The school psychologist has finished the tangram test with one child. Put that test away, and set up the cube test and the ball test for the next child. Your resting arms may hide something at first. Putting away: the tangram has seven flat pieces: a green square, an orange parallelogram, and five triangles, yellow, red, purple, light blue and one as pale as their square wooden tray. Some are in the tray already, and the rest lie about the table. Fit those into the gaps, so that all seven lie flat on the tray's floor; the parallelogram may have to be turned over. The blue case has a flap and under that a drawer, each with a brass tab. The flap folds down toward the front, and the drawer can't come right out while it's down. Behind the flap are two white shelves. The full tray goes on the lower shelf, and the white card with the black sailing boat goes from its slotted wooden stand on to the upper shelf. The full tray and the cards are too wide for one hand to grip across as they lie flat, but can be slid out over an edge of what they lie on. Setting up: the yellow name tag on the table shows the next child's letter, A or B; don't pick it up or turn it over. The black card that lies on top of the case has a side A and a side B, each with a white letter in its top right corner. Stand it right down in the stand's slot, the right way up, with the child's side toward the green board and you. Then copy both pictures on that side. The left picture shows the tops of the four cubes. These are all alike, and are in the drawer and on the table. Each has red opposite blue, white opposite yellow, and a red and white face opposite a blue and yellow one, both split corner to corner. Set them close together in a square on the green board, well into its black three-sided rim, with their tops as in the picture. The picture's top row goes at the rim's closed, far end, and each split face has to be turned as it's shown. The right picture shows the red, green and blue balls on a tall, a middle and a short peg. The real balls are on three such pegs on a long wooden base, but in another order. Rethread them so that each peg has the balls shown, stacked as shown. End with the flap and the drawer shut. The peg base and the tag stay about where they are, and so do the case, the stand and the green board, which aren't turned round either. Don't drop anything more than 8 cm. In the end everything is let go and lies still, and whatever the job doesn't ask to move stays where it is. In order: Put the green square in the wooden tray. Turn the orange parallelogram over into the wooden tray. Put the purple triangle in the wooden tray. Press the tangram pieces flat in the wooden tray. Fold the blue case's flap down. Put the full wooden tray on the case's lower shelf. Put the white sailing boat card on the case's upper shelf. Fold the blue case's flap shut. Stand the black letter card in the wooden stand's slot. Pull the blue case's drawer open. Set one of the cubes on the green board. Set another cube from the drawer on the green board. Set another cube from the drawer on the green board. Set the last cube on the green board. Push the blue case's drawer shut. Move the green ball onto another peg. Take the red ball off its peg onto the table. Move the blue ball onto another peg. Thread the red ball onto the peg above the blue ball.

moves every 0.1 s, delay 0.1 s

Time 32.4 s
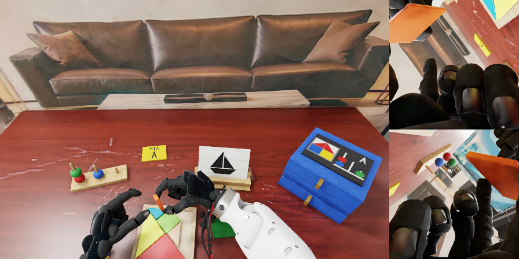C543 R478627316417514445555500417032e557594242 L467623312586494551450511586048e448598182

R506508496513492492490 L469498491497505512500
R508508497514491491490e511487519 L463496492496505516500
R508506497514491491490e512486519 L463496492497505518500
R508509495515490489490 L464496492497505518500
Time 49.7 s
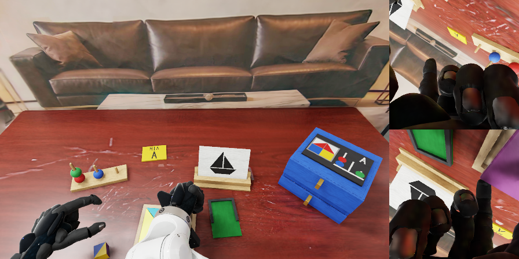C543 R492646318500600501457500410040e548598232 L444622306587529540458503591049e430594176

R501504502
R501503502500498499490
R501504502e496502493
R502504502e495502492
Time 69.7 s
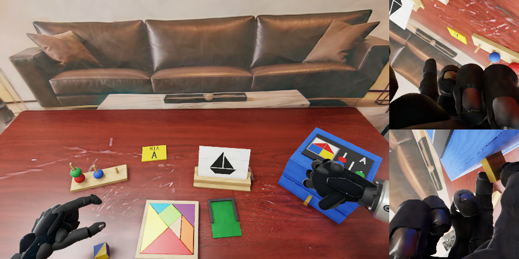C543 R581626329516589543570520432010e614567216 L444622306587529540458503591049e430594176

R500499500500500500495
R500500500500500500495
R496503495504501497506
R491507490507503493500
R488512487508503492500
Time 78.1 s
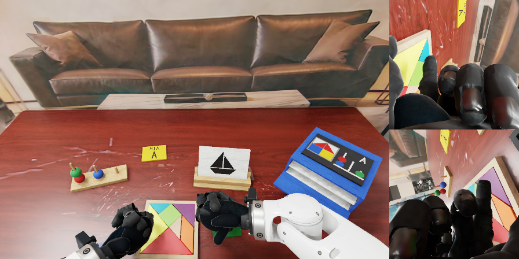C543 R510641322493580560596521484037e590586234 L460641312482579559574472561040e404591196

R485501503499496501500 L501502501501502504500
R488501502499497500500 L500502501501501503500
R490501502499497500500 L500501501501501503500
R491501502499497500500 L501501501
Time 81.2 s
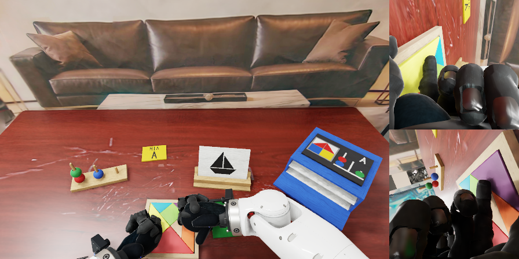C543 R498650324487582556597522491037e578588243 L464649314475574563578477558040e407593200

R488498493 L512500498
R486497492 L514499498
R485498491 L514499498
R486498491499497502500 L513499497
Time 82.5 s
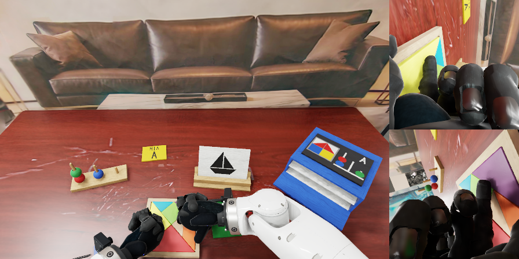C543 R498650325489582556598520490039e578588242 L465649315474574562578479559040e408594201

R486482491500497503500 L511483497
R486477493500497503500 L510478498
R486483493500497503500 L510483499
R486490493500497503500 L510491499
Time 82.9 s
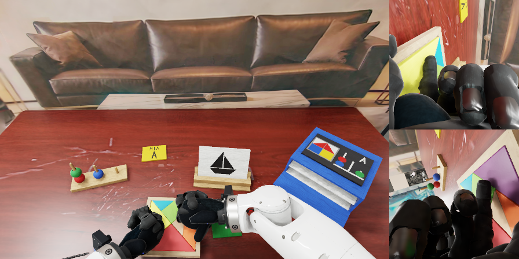C543 R498646324489582556598519490040e580588242 L465645314474575561578480559040e407593201

R487493493500498503500 L510494498
R487493493500498503500 L510494498
R487494492500497503500 L510495498
R487494492499497503500 L510495498
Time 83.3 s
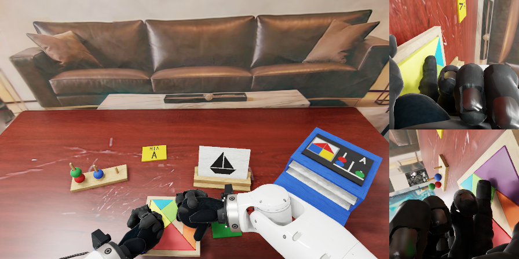C543 R498645324490582556598519490040e580587242 L465644314474574561578479559040e407593200

R487494492499497503500 L510495499
R487494493500497503500 L510495499
R487494493500497503500 L510495499
R501491489500501503500 L524492499500506498500
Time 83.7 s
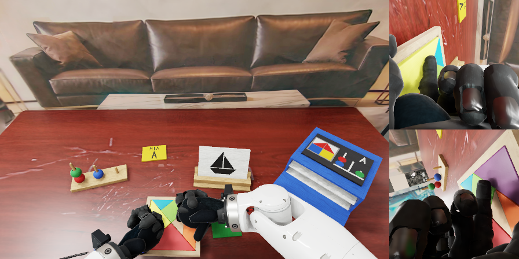C543 R498645324490582556598519490040e581587241 L465644314474575561578479559040e407593201

R516489486500505503500 L537490499500510498500
R513491487500504503500 L535489500501508498500
R522495491500505501500 L527491502501506499500
R530494492500508501500 L531492501501508499500
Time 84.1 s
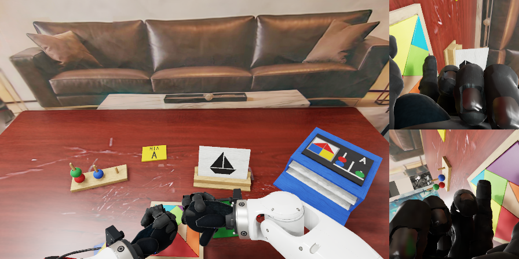C543 R504641320491582557596522484040e588587235 L477641314482575564584478550040e409595204

R526496493500506500500 L525494501501507500500
R524495492500506500500 L525494502500507500500
R529493492500508501500 L531493502500508500500
R525496493500506500500 L526493502500506500500
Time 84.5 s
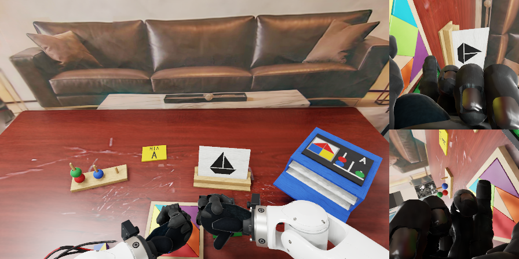C543 R514640318496582557594522475040e594585228 L486639314488575565588478542040e411596208

R525496492500506500500 L526494501500507499500
R529493491500508501500 L531493501500509500500
R524496492500507500500 L525494501501506500500
R523496492500506500500 L526492502501506499500
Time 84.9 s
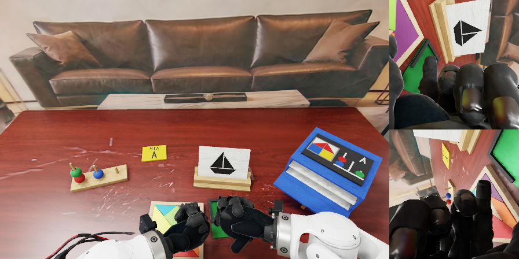C543 R525638315502582558591522465040e601582221 L497637314495575566592478532040e414597214

R529494491500508500500 L532494501500508500500
R525496493500506499500 L526493502500507500500
R523496491500506500500 L527492502500507499500
R529493491500508501500 L531493501500508500500
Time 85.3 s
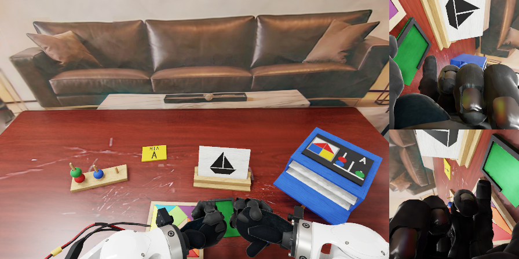C543 R535636313508582557587522456040e606577215 L507635315501575566595478523040e418598219

R524496493500506500500 L526494501501506500500
R523496492500506500500 L527493501501507499500
R528494490500508500500 L532493500500509500500
R523496492500506499500 L526493501500506500500
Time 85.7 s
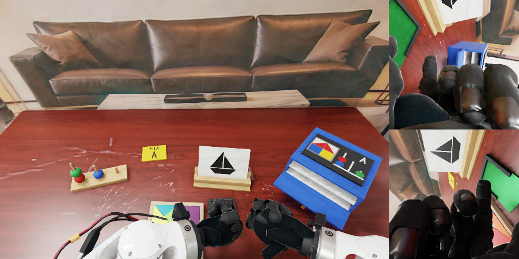C543 R546634310513582556582523447040e611572210 L518634314508575566597478513040e423598225

R522496492499506500500 L527492502501506499500
R528494491500508501500 L533494500500509500500
R523496493500506499500 L527493500500507500500
R520497492499505499500 L526492502501506499500
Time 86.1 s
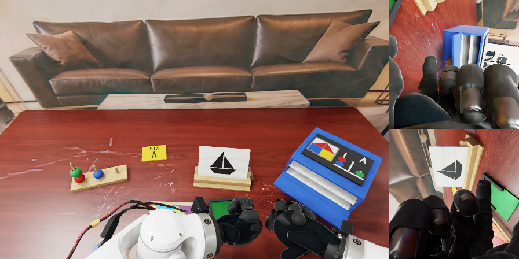C543 R556632308519582554576523439040e616564205 L529632314515575564597478503040e428598232

R522495492500506501500 L527494500500507500500
R523496492500506500500 L527493500500506500500e513494519
R512499494499503499500 L516494501501503500500
R508498496500502500500 L513496501501503500500
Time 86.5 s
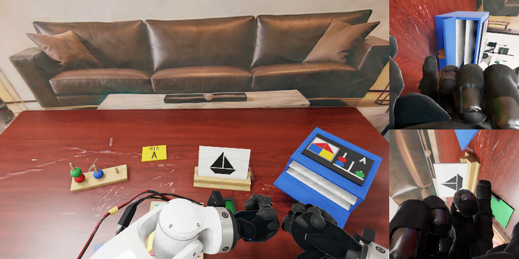C543 R565630305524582552571522433040e619557203 L539630314520575563597478496040e433597237

R509497496500503501500 L513497500500504500500
R511498496500503500500 L515496500500504500500
R508498496 L512496500
R506498497500502500500 L510497499500502499500
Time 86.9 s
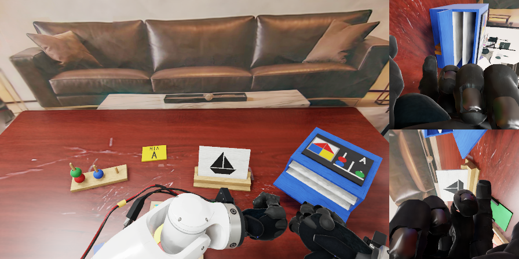C543 R569630304525582552568522431040e620554203 L543629315522575562597478492040e436595241

R505498497 L509498499500502500500
R505498497500502500500 L508498500500502500500
R505498498 L509497500
R505499498500501500500 L508498500500502500500
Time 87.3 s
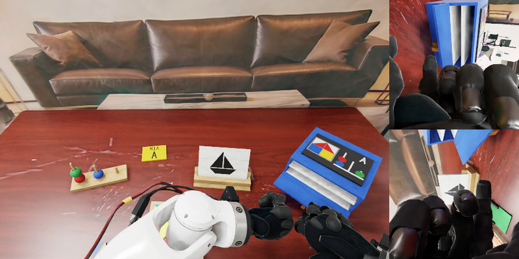C543 R571629303527582551566522429040e621551203 L546628315524575562597478489040e438595242

R503499498 L506498499
L503498500
hold
hold
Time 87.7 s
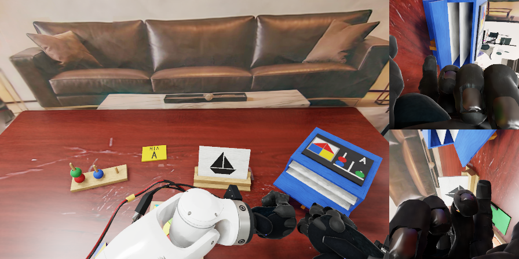C543 R573629303528582551566522428040e621549203 L548628315525575561597478488040e438594243

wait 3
L485503500499498499500
L470505501498495499500
L461509502497493499500
L472507501498496499500
R486503503500497501500 L472507501498496499500
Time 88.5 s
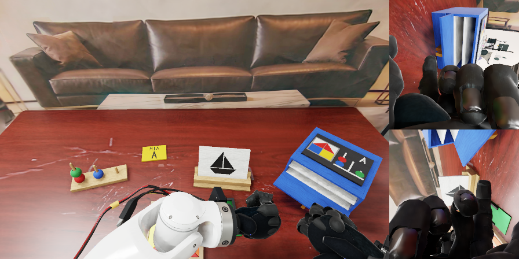C543 R573629302528582551566522428040e621550203 L538629315523576561597476494040e432596239

R471506506499493501500 L467506501497494499500
R465507508500492501500 L461508502497493499500
R478503508501496501500 L473507500498496500500
R477504507500496501500 L472507501498496500500
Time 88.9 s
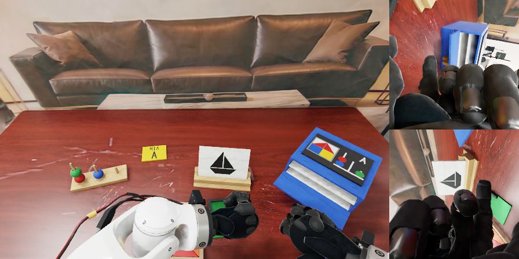C543 R562631304522582552572523434040e618559203 L526631316520578560597475501040e425596234

R472506508499493500500 L468506501497495499500
R465507508500492502500 L461508502497493499500
R478504507501495501500 L473506500498495499500
R477505506500495501500 L472506500498496499500
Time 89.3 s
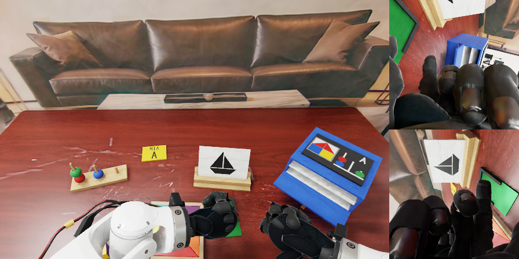C543 R551633306517583554577523441040e614567206 L515633317517580558596473509040e419596229

R471507508499493500500 L467506501498495499500
R465507508499492501500 L460508502498493500500
R477504507500495501500 L473506500498495500500
R477505507500495501500 L473506500498496499500
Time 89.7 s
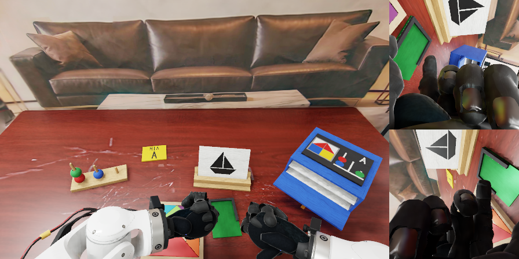C543 R540635309511583555582523448040e609574210 L503635317514581557595472516040e413595225

R471507507500493501500 L468506501497495499500
R465507508500492501500 L460508502497493500500
R477505506500495500500 L473506500498495500500
R476504506500495501500 L473506500498496499500e485492493
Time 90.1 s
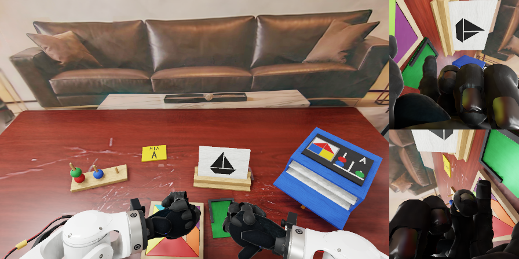C543 R529638311505583555586524456040e603580215 L491638318511583555593472524040e408593221

R471507507499493500500 L468506501498495498500e483491493
R466507508499492501500 L461508502498494500500
R476505507500494501500 L471508500498495501500
R481505506500496500500 L477506500498496500500
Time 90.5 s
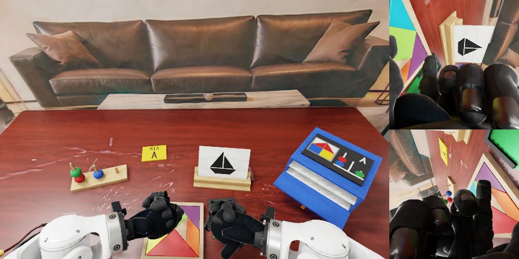C543 R517640313498584555590525464040e598585221 L479639318509584554590471531040e402590218

R483505505500496500500 L479504500498497499500
R482503504500496500500 L479504501498497500500
R486503504500497500500 L483504500499497500500
R488503503500497500500 L486504500
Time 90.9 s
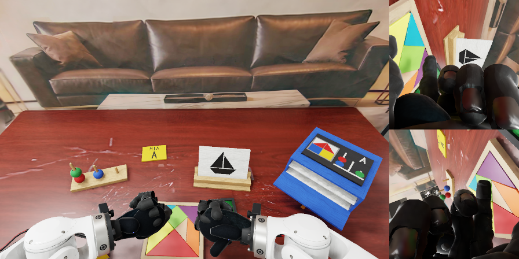C543 R511641315495584555591526469040e593587225 L472641319508585552589470535040e400589216

R491503502 L489504499499498500500
R493502502500498500500 L490503500
R493502502 L491502500
R494502503500498500500 L491501500499499500500
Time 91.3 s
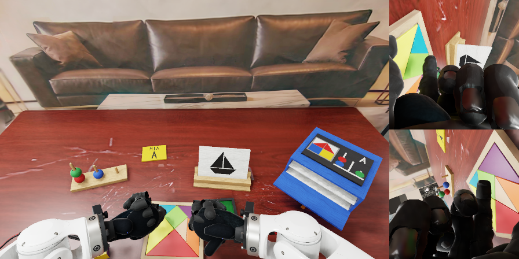C543 R507642315493584555592526472040e591588227 L468642319507585551588471537040e399588215

R493502502 L491502500
R495502502 L493502500499498500500
R497501501 L495502500
L498501499
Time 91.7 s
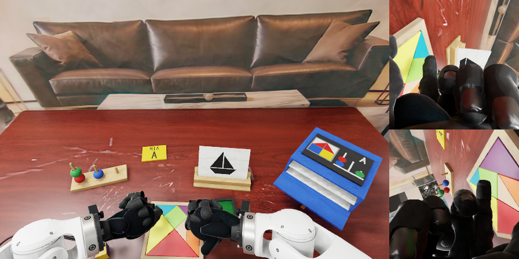C543 R505642316492584554593526473040e589588229 L466642319506586551587471539040e398588214

L499500499
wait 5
R497509500 L502508501500501500500
R495518500 L504516502
R495517498 L505516501
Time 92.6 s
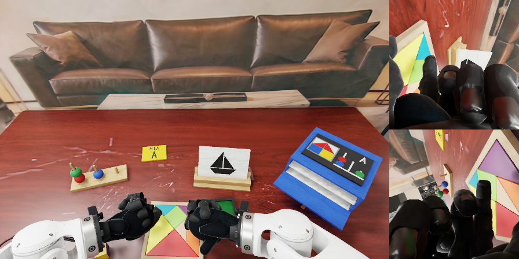C543 R504645316493583555593526473040e588589229 L466644319506586551587471539040e399588214

R497512499 L505510501
R497508500 L504508501
R497507500 L503508500
R496503500 L504505500
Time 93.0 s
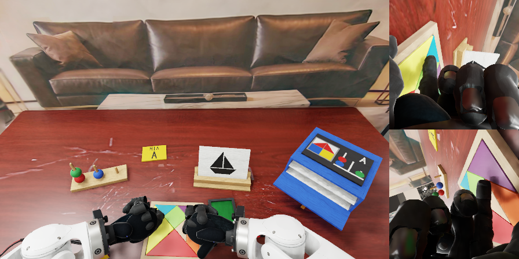C543 R503650316493584554593526473040e586590230 L467649319506586550587471539040e401590215

R495500500 L505502500
R493499499 L507502500
R492498499 L508501499
R493498499 L506501499
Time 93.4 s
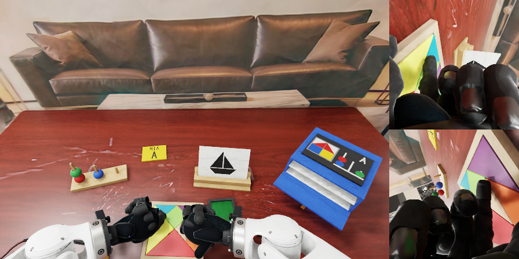C543 R501650316493584554593526473040e584591231 L468649319506586551587471539040e402590216

R493498499 L506501498
R492497500 L508500498
R491497499 L509500498
R492497498 L512499497
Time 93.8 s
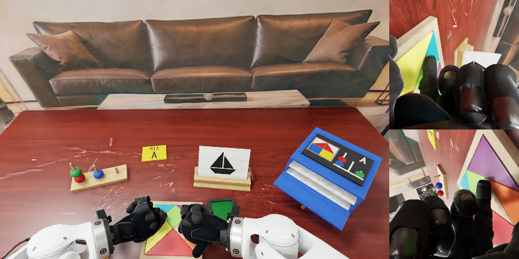C543 R500650317494584554593525472040e584591231 L468649320505586551587472540040e402590216

R492497497 L514498497
R492497497 L515498496
R492497497 L514498495500503498500
R492497497 L514498495500503498500
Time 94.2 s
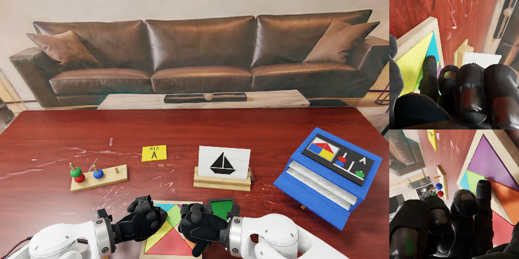C543 R500650317495584555593524472040e584591231 L468649320503586551587473541040e402591216

R492497496 L513498495500503498500
R492497496 L513498495500503498500
R492497496 L513498495500503498500
R492497496 L513498495499503497500
R491497496 L513498495499502497500
R492497496 L513498495500502498500
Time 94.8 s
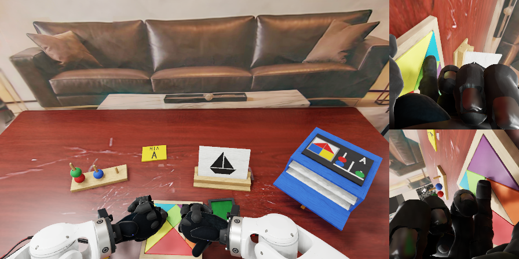C543 R500650317495584555593524472040e584591231 L469649320504586551588473540040e402591216

R492497496 L513498495500502498500
R491497496 L513498495500502498500
R492497496 L513498495499502498500
R492494496 L513495495499503497500
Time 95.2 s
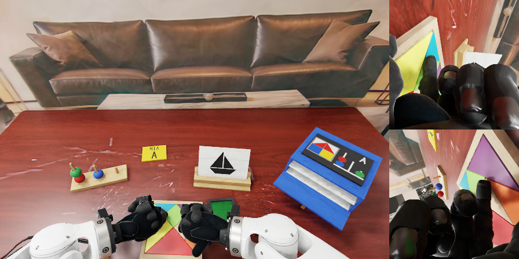C543 R500650317495584555593524472040e584591231 L469649320503586551588473540040e402591216

R491491496 L513492495500503497500
R491486497 L512488495500503498500
R490483497 L511485496500502498500
R491481497 L512483496500502497500
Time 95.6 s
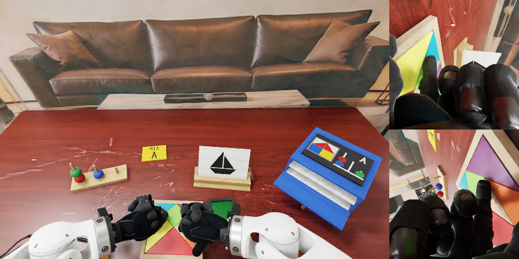C543 R501649317495584554593523472040e585590231 L469647320503586551588473540040e402590216

R491480497 L512483496500502497500
R490485497 L512488496500502497500
R490490496 L511493495500502498500
R490493496 L511496495500502498500
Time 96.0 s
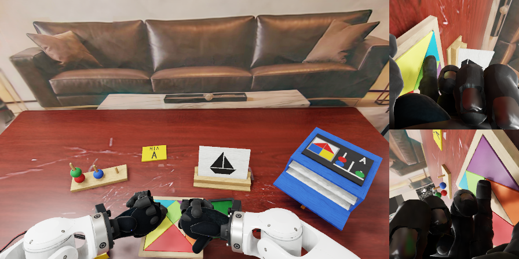C543 R501645317495584554593523471040e586590231 L469643320503586551588473540040e401589216

R490493496 L512496495500503497500
R490494496 L512496496500503497500
R490494496 L511497496500502497500
R490493496 L511497496500502498500
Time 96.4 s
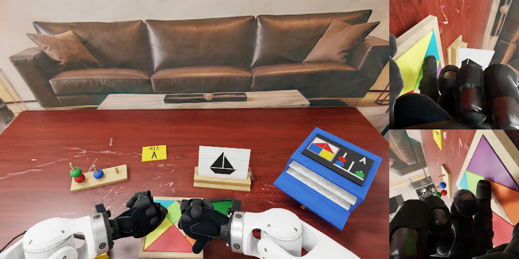C543 R501645317495584554593523472040e586590231 L469643320503586551588473540040e400589215

R490493496 L511496496500502498500
R493493496500499502500 L514496496500502497500
R496492496 L517495496500503497500
R500491496500500503500 L522493496500504497500
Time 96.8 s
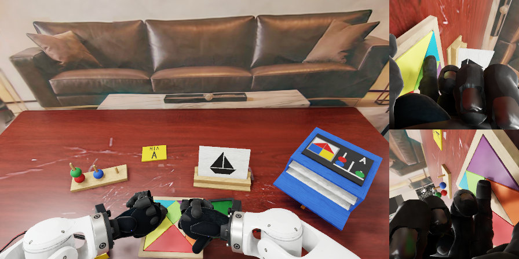C543 R501644317496584554593523471040e587590230 L469643320503586551588473540040e401589216

R503489496 L525491496500504498500
R508488496501501502500 L529489497500504498500
R511486496501502502500 L533488497500505497500
R515486495 L537487497500505497500
